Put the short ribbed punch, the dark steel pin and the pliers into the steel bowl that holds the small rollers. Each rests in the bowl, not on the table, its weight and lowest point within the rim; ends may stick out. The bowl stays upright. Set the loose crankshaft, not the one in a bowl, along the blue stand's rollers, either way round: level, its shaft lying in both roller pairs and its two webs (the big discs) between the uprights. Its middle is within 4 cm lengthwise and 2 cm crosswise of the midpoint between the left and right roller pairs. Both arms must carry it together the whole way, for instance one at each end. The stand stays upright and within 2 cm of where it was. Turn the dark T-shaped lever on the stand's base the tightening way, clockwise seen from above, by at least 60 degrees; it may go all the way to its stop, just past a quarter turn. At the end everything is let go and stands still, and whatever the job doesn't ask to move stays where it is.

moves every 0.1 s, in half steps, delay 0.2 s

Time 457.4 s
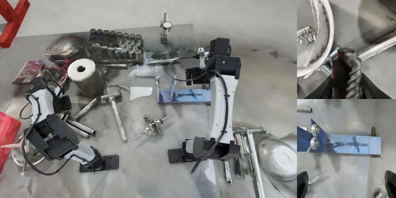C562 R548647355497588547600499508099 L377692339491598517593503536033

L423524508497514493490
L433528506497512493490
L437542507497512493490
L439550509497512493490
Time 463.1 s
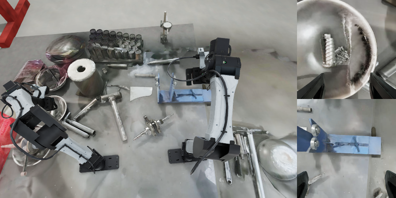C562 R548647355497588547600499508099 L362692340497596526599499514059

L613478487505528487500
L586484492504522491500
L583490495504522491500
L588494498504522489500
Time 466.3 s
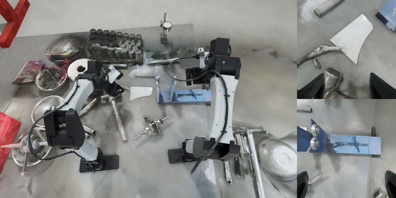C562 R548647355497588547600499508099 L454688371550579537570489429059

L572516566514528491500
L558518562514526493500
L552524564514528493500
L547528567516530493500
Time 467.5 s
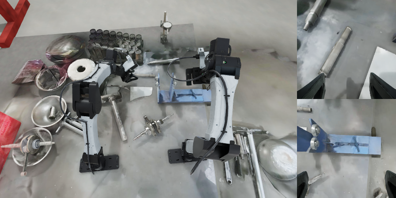C562 R548647355497588547600499508099 L471701403569566529539500408059

L512548509498512498500
L521546496497508497500
L526546495497506497500
L523546497495504497500
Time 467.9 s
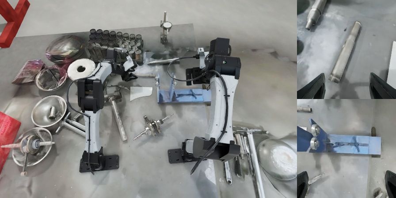C562 R548647355497588547600499508099 L470707408571565527534502406059

L520540494494504499500
L519534490494504499500
L519526490494504499500
L519526490494504499500
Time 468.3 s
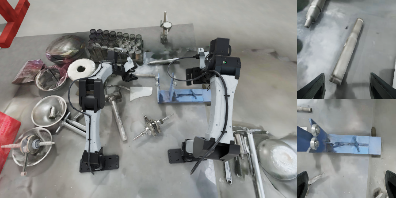C562 R548647355497588547600499508099 L470710409571565527533502406059

L519506488492504498500
L517484487492504498500
L517484487492504498500
L517490489494504499500
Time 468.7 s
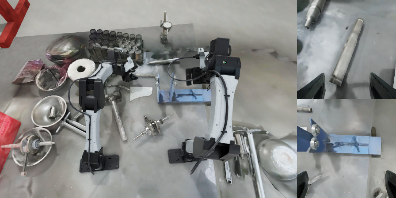C562 R548647355497588547600499508099 L470709409571565527533502406059

L517500485494504499500
L517502485494504499500
L517502487494504499500
L517502487494504499500
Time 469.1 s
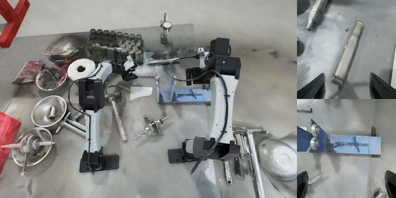C562 R548647355497588547600499508099 L470708409571565527533502406059

L517500489
L519500490
L518500492
L519502490
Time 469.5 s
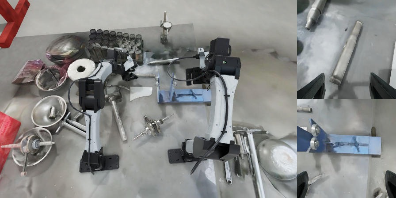C562 R548647355497588547600499508099 L471708409571565526533501406059

L519502490
L519502490
L517502489
L516502491
L516502491
L526510495
L535520501
L551536509497504497500
L564554516496504499500
L563566513492504498500
L555566510492502500500
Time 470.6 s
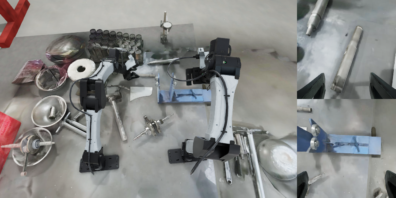C562 R548647355497588547600499508099 L475708411572564526531503405059

L539556508494500501500
L527548506
L521542507
L518542504
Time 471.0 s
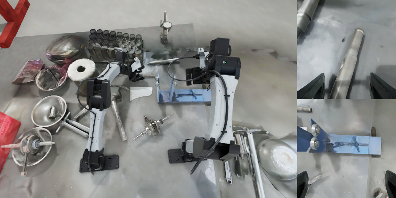C562 R548647355497588547600499508099 L481716412573564523530501405059

L516534501
L515526499
L513522499495498503460
L513522499495498503460
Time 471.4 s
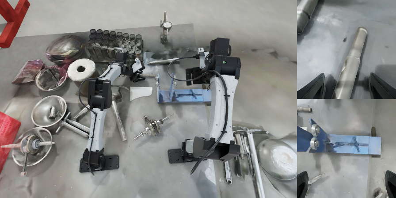C562 R548647355497588547600499508099 L482717413574563524530501405059

L513522497495498503460
L511524496495498503479
L511524496495498503481
L511526494495500503481
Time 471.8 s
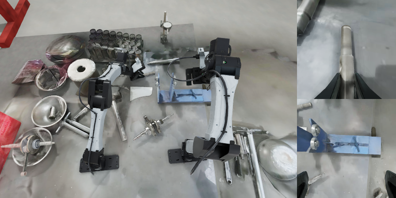C562 R548647355497588547600499508099 L482717413574563524530501405020

L511526494495500503481
L504496493
L498464491
L486422479495496503490
L476380468497494503490
L470348451500490502490
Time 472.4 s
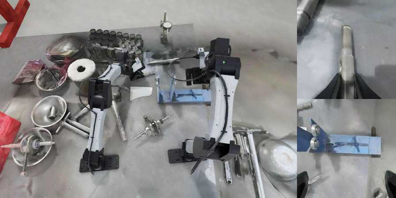C562 R548647355497588547600499508099 L481716411572565522531497405020

L476360466507492497490
L476358458509488496490
L479398446507482495490
L477428426503478497490
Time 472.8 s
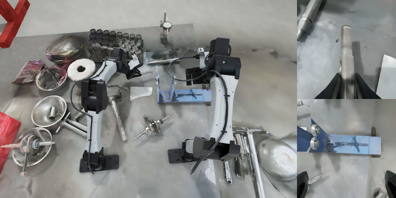C562 R548647355497588547600499508099 L477699405571566525535498406020

L479438434505476497490
L482438449513474497490
L481440453517474496490
L481448447517472497490
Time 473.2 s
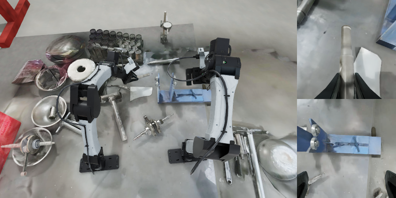C562 R548647355497588547600499508099 L472695388567569528546493411020

L482458451517474497490
L485464464517476496490
L491470476517480496490
L497472487517484496490
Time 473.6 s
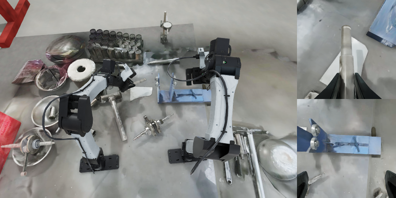C562 R548647355497588547600499508099 L469694377563570535555493417020

L497472493517488496490
L500468498517490496490
L502466502517492497490
L506464509517494497490
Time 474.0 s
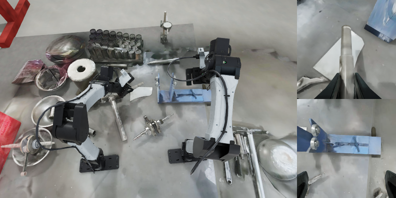C562 R548647355497588547600499508099 L467696372560570539560493421020

L507464514517496497490
L507472516517498497490
L507480514515498497490
L507486514515498497490
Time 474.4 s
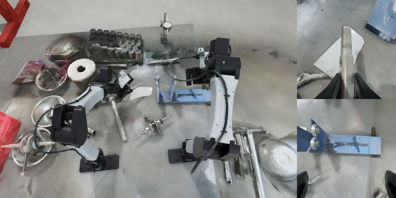C562 R548647355497588547600499508099 L466696371559569541562493422020

L507488514515498497490
L509490516515500497490
L509486516515500497490
L508482518515500497490
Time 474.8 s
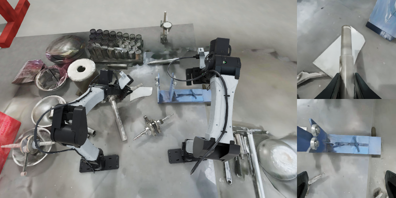C562 R548647355497588547600499508099 L466698371559569542563494422020

L509482516513500497490
L509482516513500497490
L509484514511500496490
L509484514511500496490
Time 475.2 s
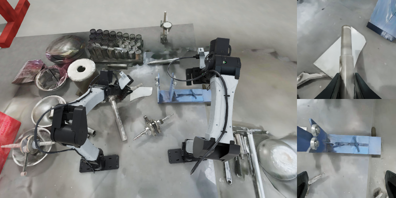C562 R548647355497588547600499508099 L466698371559568543562495422020

L510484512511500496490
L510484512511500496490
L510484512511500498490
L510484512511500498490
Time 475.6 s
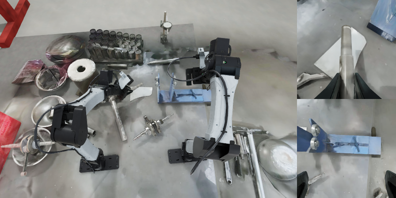C562 R548647355497588547600499508099 L466698371559568543563495422020

L510482512511500496490
L509482514511500496490
L509482514511500496490
L510482512511500498490
L490482498511494498490
L469480483511486498490
L450478467509480498490
L433464467513474497490
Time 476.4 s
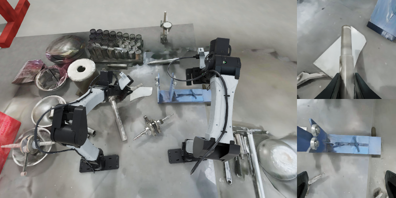C562 R548647355497588547600499508099 L465700369558569542563494423020

L429460471515472497490
L449466479513478499490
L450472477511480498490
L445478472508478500490
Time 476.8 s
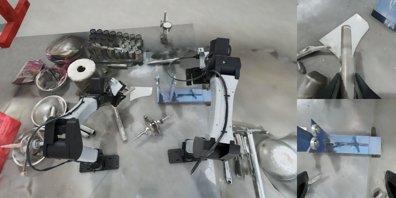C562 R548647355497588547600499508099 L454698361552569551573494432020

L431482459506474499490
L448480466506480499490
L449480469506480499490
L446484466506480499490
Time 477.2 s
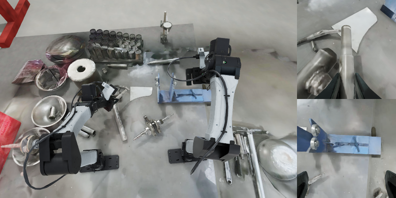C562 R548647355497588547600499508099 L444696355546568557581495442020

L434486455506476499490
L450486465506482499490
L452486467506486499490
L447486468504486499490
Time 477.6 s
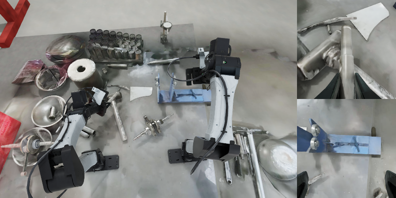C562 R548647355497588547600499508099 L433695348536569563589495454020

L434488464504482499490
L459488473506490499490
L460488477506492499490
L453490480506490499490
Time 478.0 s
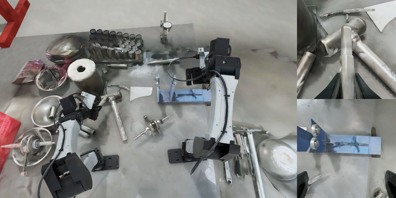C562 R548647355497588547600499508099 L421695342527569567594495467020

L431488479506484499490
L453484490508490500490
L453480498508492500490
L445476507508492500490
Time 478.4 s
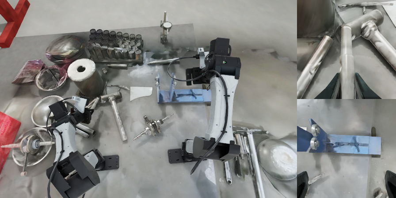C562 R548647355497588547600499508099 L410696338519571568598495479020

L421474508508484500490
L438472513512490502490
L439470518511490504490
L434472521511490504490
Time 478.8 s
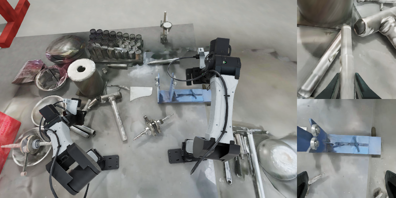C562 R548647355497588547600499508099 L400696336513572568599493489020

L415470525511484504490
L427470525513488507490
L425470527513486507490
L417470527511484506490
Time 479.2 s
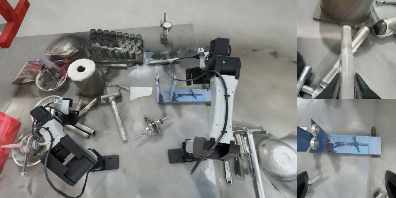C562 R548647355497588547600499508099 L390696336507572569600492498020

L402472528511478506490
L417472527510482508490
L417480525509482508490
L411488524507480508490
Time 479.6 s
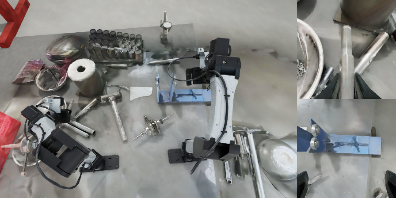C562 R548647355497588547600499508099 L379696338501572570599492507020

L408494521506478509490
L402502520506476511490
L399506522506476511490
L414500521508480512490
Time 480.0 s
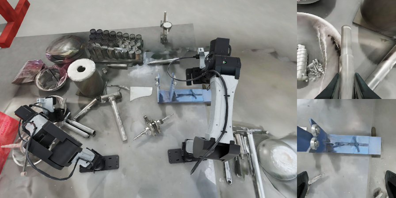C562 R548647355497588547600499508099 L369699339495573569598491517020

L426516519508484512490
L441536518508486512490
L451532518508490510490
L465530513506492509490
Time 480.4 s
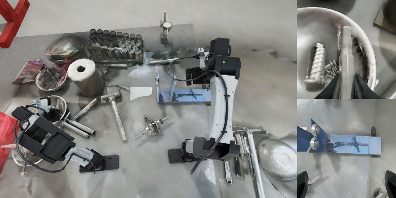C562 R548647355497588547600499508099 L359704341489573568597492524020

L476518509506494509490
L483508511506498509528
L488504510505498507528
L492502509505498505522
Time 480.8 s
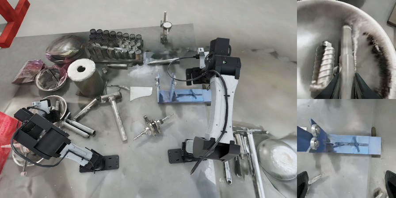C562 R548647355497588547600499508099 L356708341485572568596494527024

L499506504
L503510503
L506514499
L509498494
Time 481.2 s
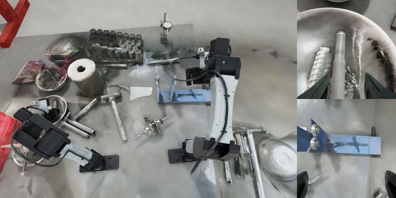C562 R548647355497588547600499508099 L354707342482569570596497527046

L511482488
L522456482497498493500
L531430478497496495500
L528430483
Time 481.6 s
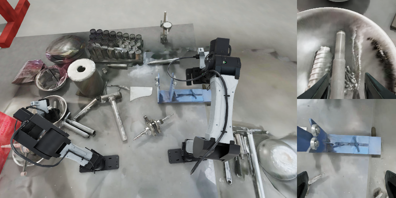C562 R548647355497588547600499508099 L356704341483570569596496528046

L546446495495490493500
L567468504491486486500
L567484504487484485500
L576492506485480485500
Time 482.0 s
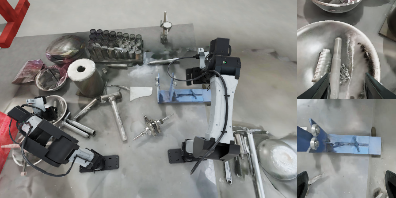C562 R548647355497588547600499508099 L362693341481569570595496530046

L577502502483474482500
L574506499483476482500
L573508501483472484500
L573512505483468486500
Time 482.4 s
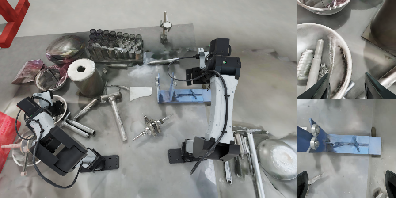C562 R548647355497588547600499508099 L373689344482572567594492534046

L582518509481468484500
L551518499484472488500
L544518495484468488500
L551514501484466490500
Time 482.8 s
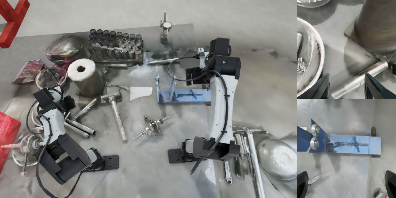C562 R548647355497588547600499508099 L386689349483577561591488540046

L571508511484468490500
L548500506489472496500
L539492508491468496500
L543494511489466496500
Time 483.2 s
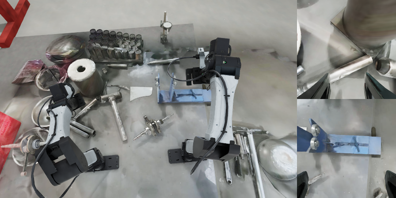C562 R548647355497588547600499508099 L398691351484582554586485548046

L563494520487468495500
L543502511488472498500
L540506506486468497500
L543506507484466497500
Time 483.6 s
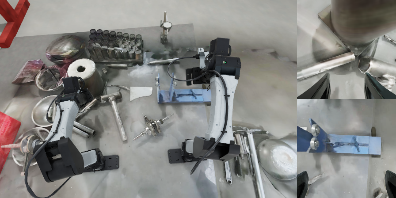C562 R548647355497588547600499508099 L409689356483585550582484555046

L563502520485468495500
L543502511488472498500
L540504506488470499500
L546506506486468499500
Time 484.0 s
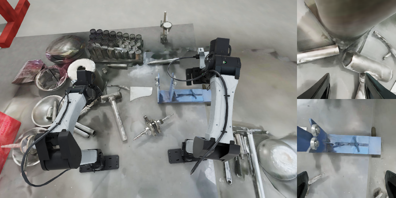C562 R548647355497588547600499508099 L419689360483588544575482563046

L564504518484468499500
L543506509488474499500
R503512505496498499495 L537510510485472501500
R506524509492496498495 L538512512484470501500
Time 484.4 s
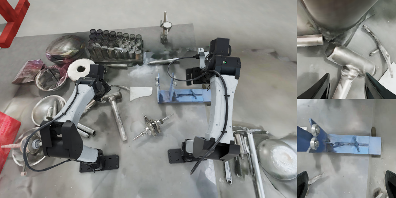C562 R548647355497588547600499508099 L430688364484591539568482571046

R508534512490496498500 L550512525484472501500
R514556521482490496488 L553518530484472499500
R517572528478488495488 L546522526482470500500
R522584533477484495493 L541524529482470500500
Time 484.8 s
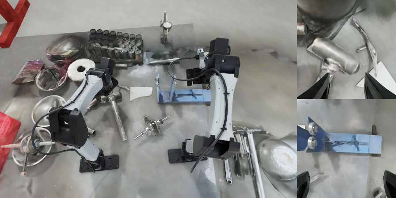C562 R549651356497591542600499510089 L439689370485593533559482578046

R515562526483486494500 L528522512484478501500
R515558524485486495487 L524526511484480501500
R517560526483484494487 L525530516482480500500
R522580529477484493493 L536536532482478498500
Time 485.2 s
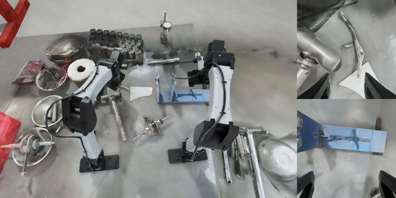C562 R551662360496595531599499515077 L445691377486595527550484585046

R520570523479486493500 L529536518484482501500
R518570520481486494487 L520546512482484500500
R520568521481486492487 L513550515481484502500
R522580523477484493493 L513558534484484501500
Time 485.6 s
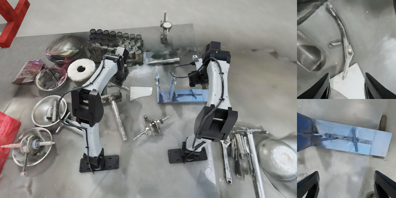C562 R554673364496598520598500522065 L450695385488597522542485589046

R517570516481488494500 L508556518483486503500
R519570516479488493489 L498558498485490505500
R519568516479486493489 L494556482486494507500
R521568519479486493494 L489554483488496508500
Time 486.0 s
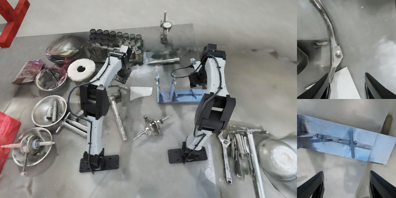C562 R556684368497599511596500527053 L453701392490598518537487592046

R519564516483488494500 L489550483490496508500
R516550514489490496500 L491542486490496508500
R512536509495492497500 L490534488490496508500
R509532504495494497500 L491530486490496508500
